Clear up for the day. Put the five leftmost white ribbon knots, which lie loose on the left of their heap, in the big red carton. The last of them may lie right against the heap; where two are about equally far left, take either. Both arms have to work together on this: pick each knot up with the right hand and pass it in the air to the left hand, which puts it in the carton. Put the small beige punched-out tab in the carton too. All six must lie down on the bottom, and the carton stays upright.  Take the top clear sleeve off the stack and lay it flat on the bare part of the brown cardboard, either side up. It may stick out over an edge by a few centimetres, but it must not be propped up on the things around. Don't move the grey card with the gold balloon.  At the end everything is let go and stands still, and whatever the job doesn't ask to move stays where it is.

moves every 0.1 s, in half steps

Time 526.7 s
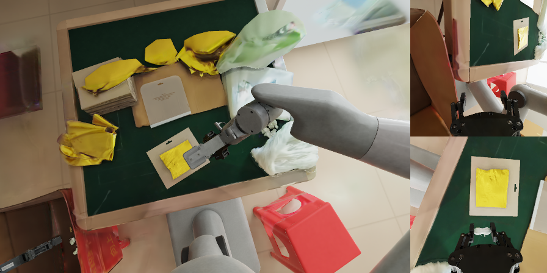C579 R503646265459589478441492580032e600562247 L388651196561572534568431525070e388551130

R440500465480506527490 L554494535508502477500
R438504465481506525490 L552494534508502477500
R436504464481504525490e494546506 L550494533507502479500
R436504464480504527490e494552506 L550496533507500479500
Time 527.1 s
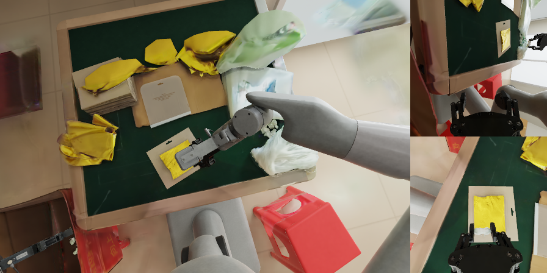C579 R492646259445578470444492583032e599568248 L397650202570561537558421521070e386556132

R437504462480506529490 L552494534508500477500
R439504463480506527490 L554496533508502477500
R439504463481506525490 L552496534508502477500
R439504463481504525490 L552494534508502477500
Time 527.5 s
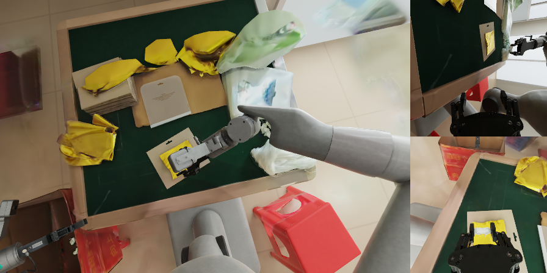C579 R479646252429560464450493586032e596576250 L408648209579547539545412516070e383561136

R439504463480504527490 L550494533507500479500
R438504465480506527490e477562501 L550494533507500479500
R437506462479506527490e475568498 L551496532505502478500
R437504462479506527490 L553496532506502477500
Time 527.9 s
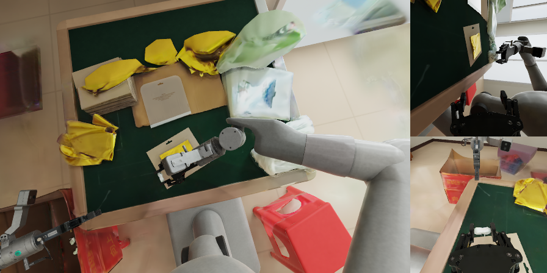C579 R464646244416537459454495589032e591588251 L419646217586531541529405511070e381569140

R437504462480506527490 L551496532508502477500
R436504464480504527490 L551496530507502479500
R441504463479504525490 L549496529507500479500
R463504479487504515490 L532500519504500487500
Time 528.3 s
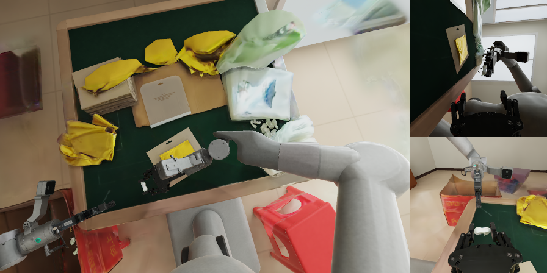C579 R453645237411516458457499590032e583599250 L429645223590516541515401506070e380576144

R468506483494502504490e482532492 L527502513500500494500
R465502486e478526495 L527500515501500496500
R464498482 L531498515
R473500487 L523500512
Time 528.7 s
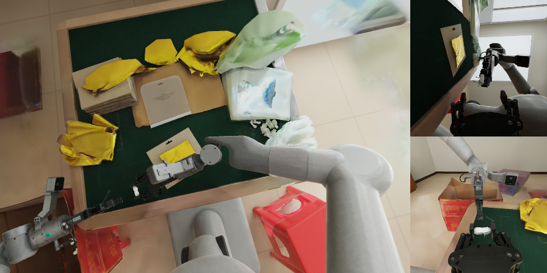C579 R446646234410514458458500591032e579603250 L433645226590514541513401505070e380578145

R478502491 L520498511
R482502492 L516498508
R485502493 L515498507
R487500496 L513500506
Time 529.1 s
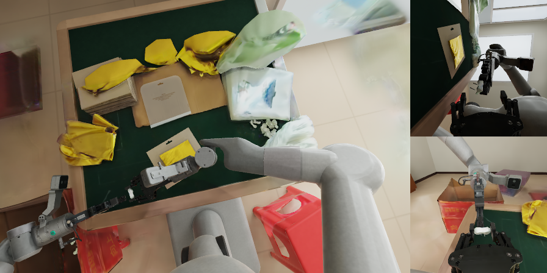C579 R443646232410514458458500591032e576605250 L436645227590514541513401505070e380579146

R487502496 L510500508
R487502496 L510500508
R487502496 L511498506
R491502497 L509498505
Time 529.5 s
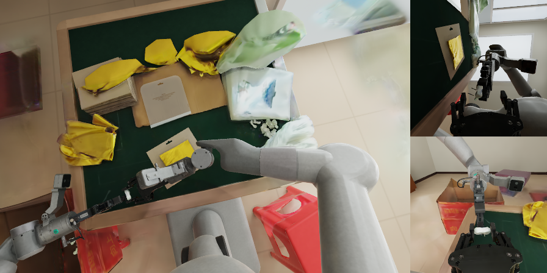C579 R440646231410514458458500591032e574605250 L438645228590514541513401505070e380579146

R496500499 L503500503
hold
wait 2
L506510506501500498500
L511520510
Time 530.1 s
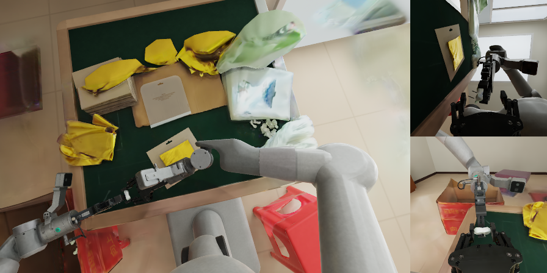C579 R440646231410514458458500591032e574605250 L439646229590513541512401505070e380580147

L520514511498500499464
L523508508498498499464
L516500503499500497460
L506502500498500499460
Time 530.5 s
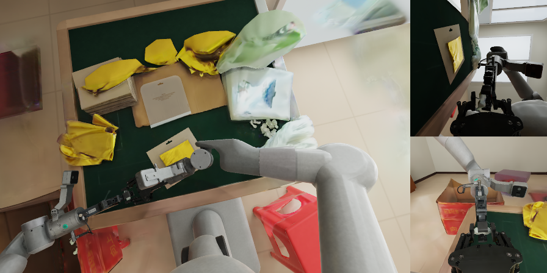C579 R440646231410514458458500591032e574605250 L442647231590513542511401505031e380582148

L503502499500500500470
L500498500500500500486
L500498500500500500488
L500498500500500500488
L500498500500500500488
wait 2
R500502500500500500518
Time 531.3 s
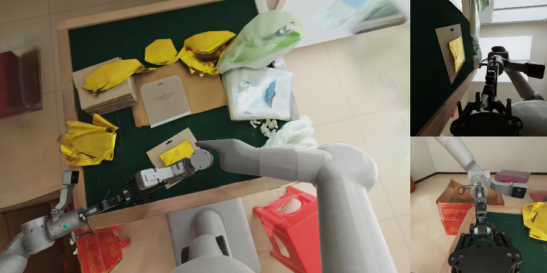C579 R440645231410514458458500591032e574605250 L442648230590514542512401506013e380582148

R500502500500500500518
R500504500500500500516
L500502500500500500489
R498496499 L500502500500500500489
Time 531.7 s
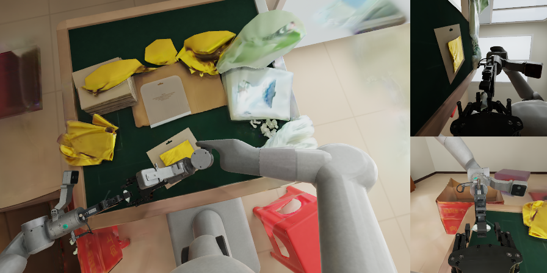C579 R440646231410514459458500591048e574605250 L442647231590513542512401506012e380582148

R499496497 L500502500500500500489
R499496497
R520496509 L478502489
R542498520 L459502478
R560502535506500496500 L444508467496500507490
R564502536509498491500 L441508461494500513490
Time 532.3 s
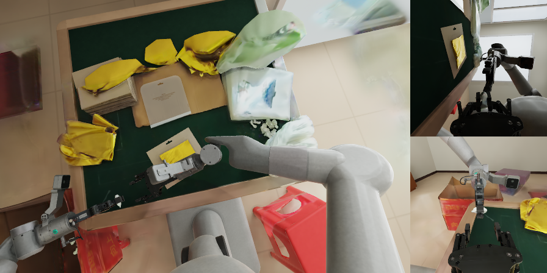C579 R449646235411516458457499590049e580602250 L434647226590515541514401506012e380579146

R565502539513496485500 L439506456493498521490
R563502540514494484500e544468496 L442506453492498525490
R562500542516492482500e540470494 L445506450492498525490
R561500544516494482500 L447506451492498525490
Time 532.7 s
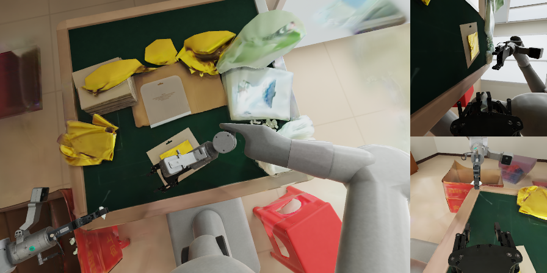C579 R462647242416531456452496588049e588596249 L423649217585532541530405511012e381569140

R561498544516494482500 L447506451492498525490
R562500542516494482500 L447506451492500525490
R562500542516494482500 L447506451492500525490
R562500542516494482500 L446506453492498525490
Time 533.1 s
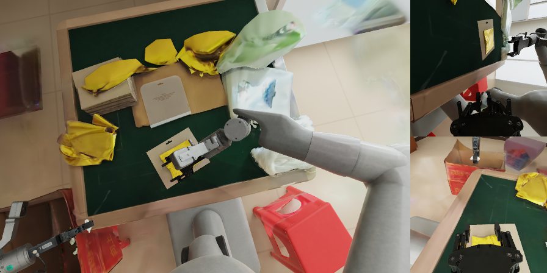C579 R472648249422545456448493585049e594589249 L413650208579546539544411516012e384560135

R562500542516494482500 L444506452492498525490
R564502542516494482500e525482489 L445506450492498525490
R564500542516494482500e523486489 L447506451492498525490
R560500541515496482500 L447504449491498527490e520454492
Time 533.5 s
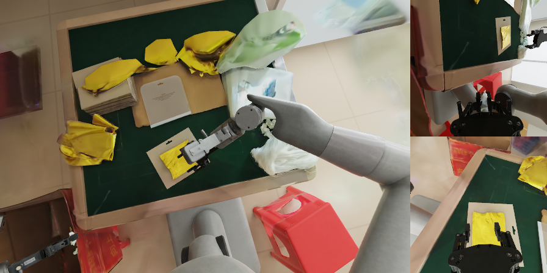C579 R487649257432561458442490581049e598584247 L401651198568563537560423522012e388551131

R561500544515494482500 L447506449489500526490e519456494
R561500544516494482500 L446508448489500526490
R563500544516494482500 L446512453491498527490
R565500540516494482500 L447516451491498527490
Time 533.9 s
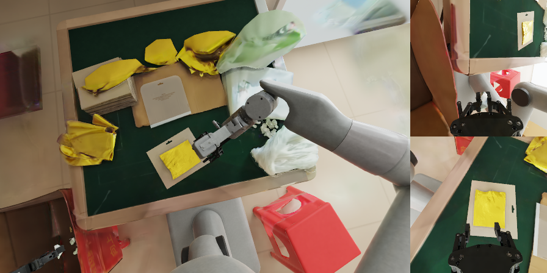C579 R499649265443573463436490576049e601579246 L390653188554577533573437527012e392544129

R564500542516496482500 L449520449491500527490
R562500542515494482500 L449524451491498528490
R562500542515494482500 L453528453488498530490
R562500542516494482500 L456532456488498530490
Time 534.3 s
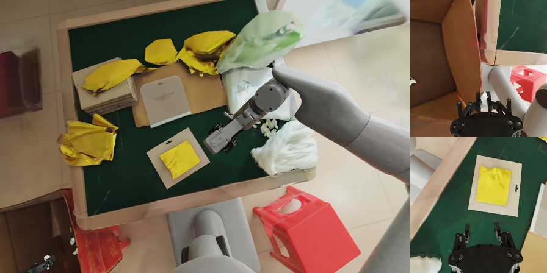C579 R512650273456584469431490572049e603576245 L379658179536589528584456532012e394540128

R565500540516494482500 L459538459491500527490
R565500540516494482500 L461542460492500525490
R563504540517494480500 L464548463491500520490
R563508540515494480500 L469552467493500515490
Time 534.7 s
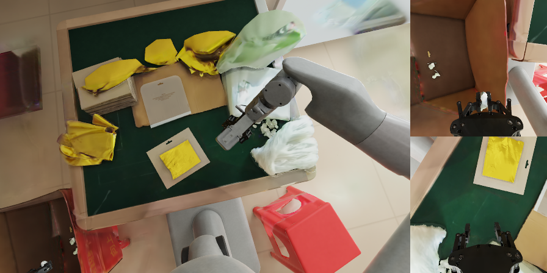C579 R523651280467591476427491568049e604573244 L371666172522595523590472534012e395540127

R561514537515494482500e503476499 L470558469494500513490
R562520535517494480500e503474497 L473562468492500512490
R560526535517494480500 L479564474492500512490
R555532531517494480500 L480566477492500512490
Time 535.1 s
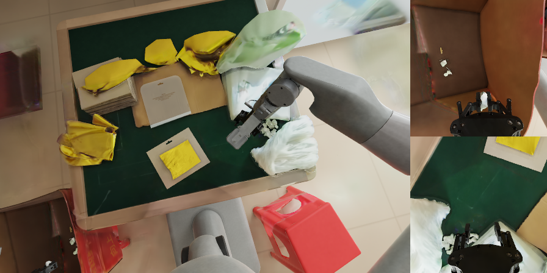C579 R536655287482597486423495563049e605569243 L365678167512598519592482535012e390546130

R554540528517494480500 L485568480494500513490
R551544525515494482500 L487570481494500511490
R546548520514494484500 L490570484492500510490
R541548516512494483500e494492506 L490572486492500510490
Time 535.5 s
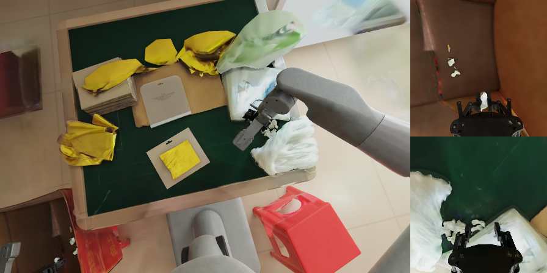C579 R546664293496600498419498559049e605570243 L361691163503599514593492535012e386554133

R522530505505496491500e491486508 L494572487494500511490
R507506504 L494572485494500511490
R501496504 L494572485494500511490
L494572487492500510490
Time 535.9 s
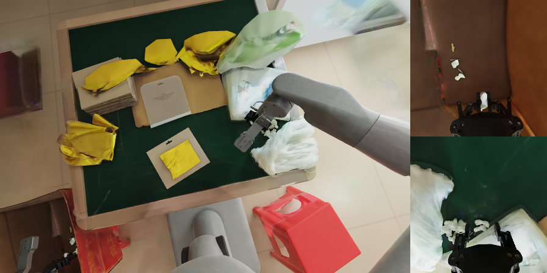C579 R549667293500600500418500557049e604568244 L359706162495599511594501535012e382565137

L494572485493500508490
L494570487495500509490
Re494484504 L492570485494500511490
Re494480504 L492572487494500511490
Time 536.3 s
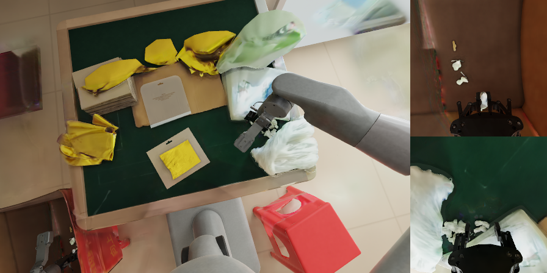C579 R549667293499600499418500558049e603567245 L357721159487599507593510535012e381579143

R501498503 L492572487492500510490
L492572485492500512490
L494570487494500511490
L494568485494500511490
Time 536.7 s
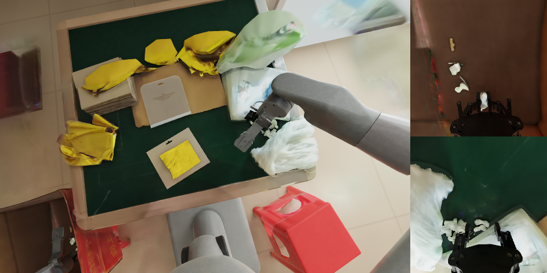C579 R549667293500600500418500557049e603566245 L355735158479598502592519535012e383592148

L494554487495500509490
Re492482504 L497544491496502507490
Re494484504 L496522492497500503528
R501498503 L500508494497500501528
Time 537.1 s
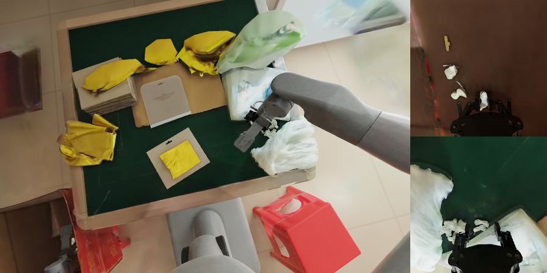C579 R549667294499600500418500557049e602564245 L354742156475597500591523534024e385601151

L497500495500500500523
L499500497500500500507
hold
hold
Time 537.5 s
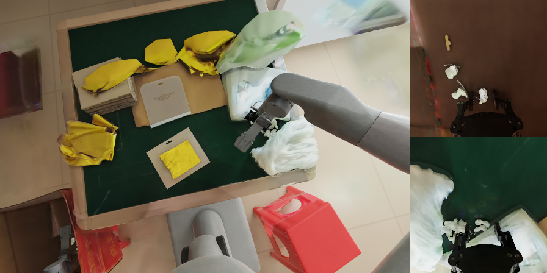C579 R549667293500600499418500557049e602564245 L354742156475597500591523534039e385600151

hold
hold
L500474500
L500452500
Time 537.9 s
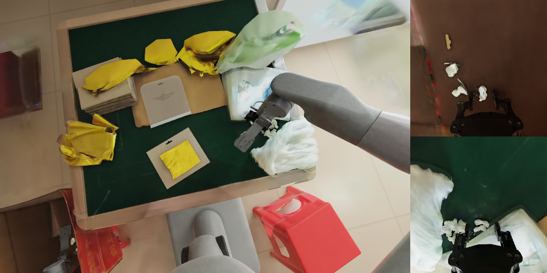C579 R549667293500600500418500557049e602564245 L355741156475597500591523534039e385599150

L496460501
L499468508503500497500
L503466511504500495500
L498464512504500495500
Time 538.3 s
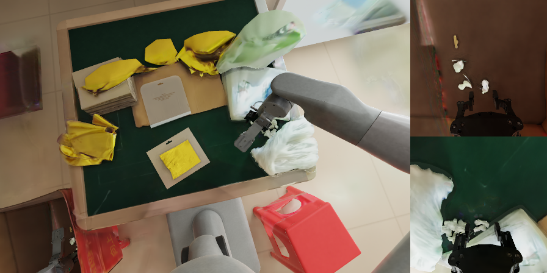C579 R549667293500600500418500557049e602564246 L354732156477597501591521535039e382590148

Re495486503 L501470511
Re494484504 L501476509501500496500
L499480508
L499484508
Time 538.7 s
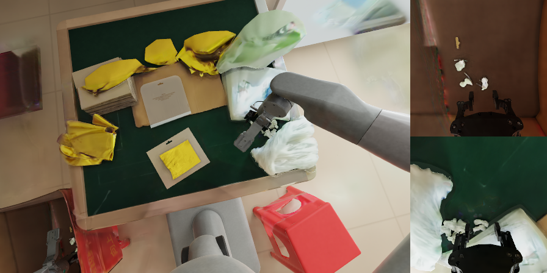C579 R549667294499600500418500557049e601563246 L355728157479598501592519535039e381586146

L499486508503500497500
L500486506
L498484506
L500488506
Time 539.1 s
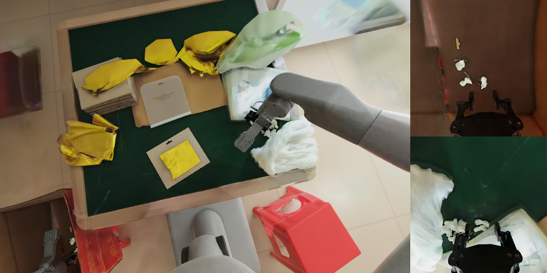C579 R549667293500600500418500558049e601562246 L355726158481598502592517535039e381583145

L498494506
L499498504
L499498504
L499498504
L499498504
hold
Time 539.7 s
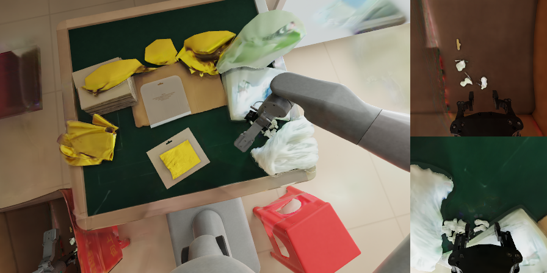C579 R549667293500600500418500557049e601562246 L355725158481598502592517535039e381583145

hold
hold
R503504503500488500490
R504508506500476500490
R505508504501482498493
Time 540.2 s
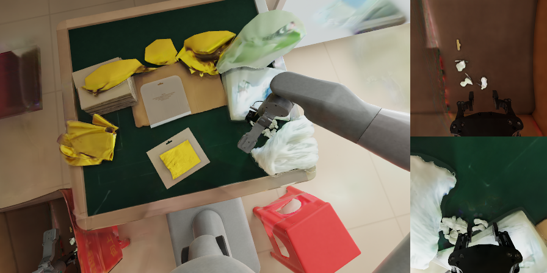C579 R549668294500600500413500549040e601562246 L355725158481598502592517535039e381583145

R506510502501484498500
R506512502500478500500
R506510502500484500500
R504510501
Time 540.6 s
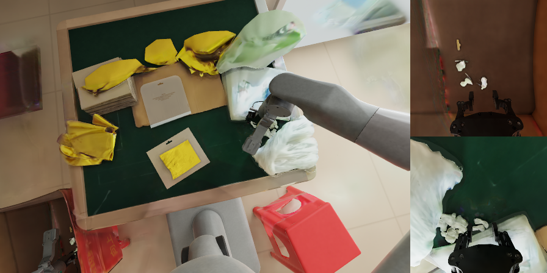C579 R550670295500600500408499539039e600563247 L355725158481598502592517535039e381583145

R502514501
R503512499
R503512497
R501514498
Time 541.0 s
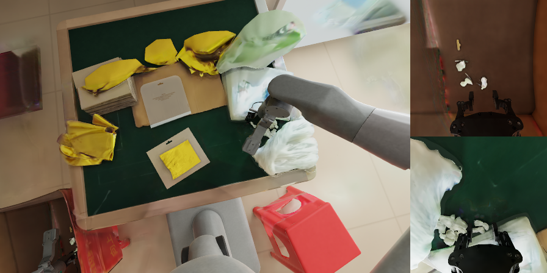C579 R550672295499600500408499539039e600563247 L355725158481598502592517535039e381583145

R501512498
R503512499
R502512501
R503512499
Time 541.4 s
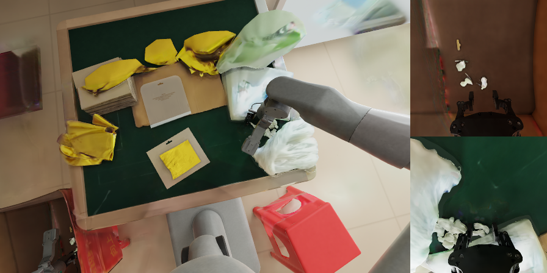C579 R550674295499600500408499539039e599564248 L355725158481598502592517535039e381583145

R503512499e503514499
R503512499e503516499
R503512497
R504512499
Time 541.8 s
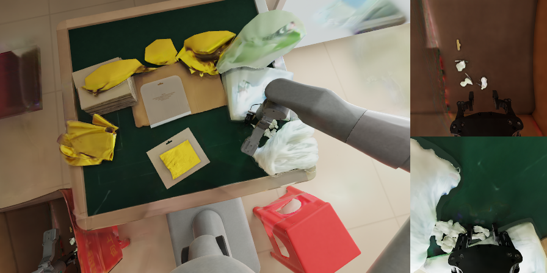C579 R550676295500600500408500538039e599566248 L355725158481598502592517535039e381583145

R502512501
R502512501
R500500500
R500500500
R500500500
hold
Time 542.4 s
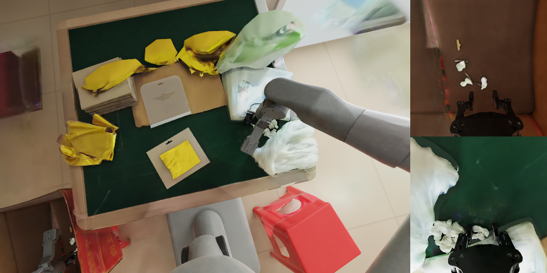C579 R550676295499600500408499539039e599566248 L355725158481598502592517535039e381582145

R503500499500500500461 L501480504501500496500
R503498499500500500461 L501460509503500492500
R503498499500500500473 L499440516505500491500
R502498501500500500475 L502432520508500490500
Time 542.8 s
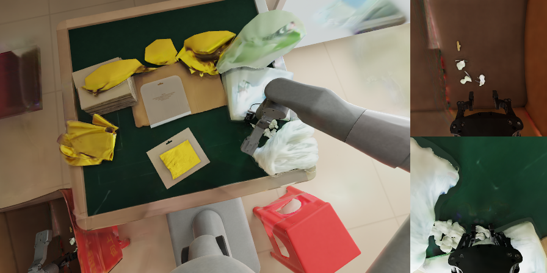C579 R550676295499600500408499539026e599566248 L355716160486599505593511535039e381575142

R502498501500500500475 L501442517507500492500
R500498500500500500475 L499442515505500491500
L504436518506500487500
L498436518506498489500
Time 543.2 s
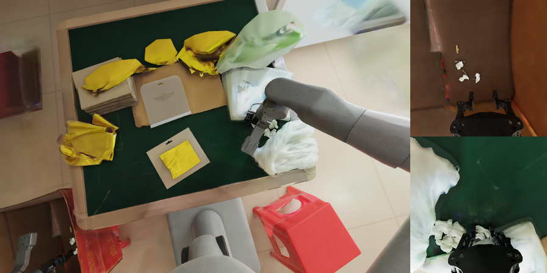C579 R550675295499600500408499539026e599566248 L356704163494599508594503535039e382565137

R500494500 L499436516505498491500
R500490500 L502432520506500489500
R500488500 L501436517505500491500
R500480500 L498436518505500491500
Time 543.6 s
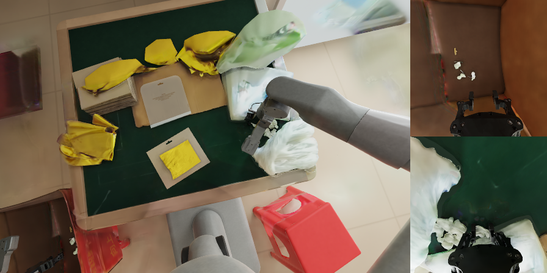C579 R550674295500600500408500538026e600566248 L356692166500599511593496536039e385557134

R498472499 L502432520506500487500
R497470501 L498436518508500490500
R496460499 L500426519508500490500
R496446499 L503412522507500485500
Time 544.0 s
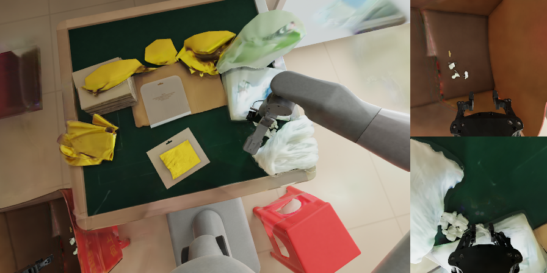C579 R550666295500600500408500539025e602563246 L358676170511598516592484535039e389549130

R491442497 L497404527507500485500
R487446496 L496408526509500486500
R487464494 L496434518507498492500
R489480496 L495462509503498497500
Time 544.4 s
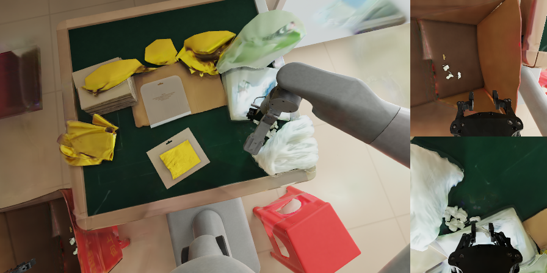C579 R548658294500600500408499538025e603560244 L358661174519596520591475534039e392544128

R493490496 L500478506
R494492498e493480502 L501482504501500496500
R494494498e492478504 L501486503
R494494498 L499488502
